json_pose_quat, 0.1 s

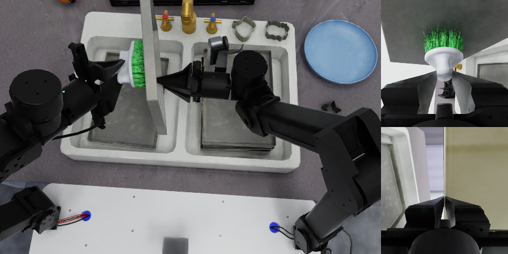R 287 48 192, 3 100 -2, 2 2 100, 2. L 267 115 276, 78 -51 -37, -46 -6 -89, 23. Camera -14 -32 816, 31 2 -95, 7 -100 1
{"right": {"position": [0.287, 0.048, 0.192], "rotation": [0.005, 0.016, 0.715, 0.699], "gripper": 0.002}, "left": {"position": [0.267, 0.115, 0.276], "rotation": [0.190, -0.499, 0.659, -0.530], "gripper": 0.023}}

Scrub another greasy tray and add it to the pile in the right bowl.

{"right": {"position": [0.286, 0.049, 0.192], "rotation": [0.002, 0.012, 0.714, 0.700], "gripper": 0.000}, "left": {"position": [0.347, 0.121, 0.287], "rotation": [0.186, -0.476, 0.661, -0.549], "gripper": 0.000}}
